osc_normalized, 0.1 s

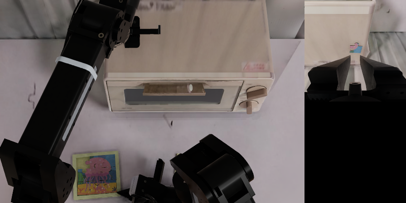R 271 61 12, 22 91 -34, -97 24 0, 0. L 546 57 248, 49 0 -87, 3 100 1, 19. Camera 7 3 1112, 41 -1 -91, -3 -100 0

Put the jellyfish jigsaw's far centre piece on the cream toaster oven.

[0.000, 0.000, 0.000, 0.000, 0.000, 0.000, 1.00, -0.082, 0.019, -0.003, -0.010, 0.001, -0.086, 0.52]
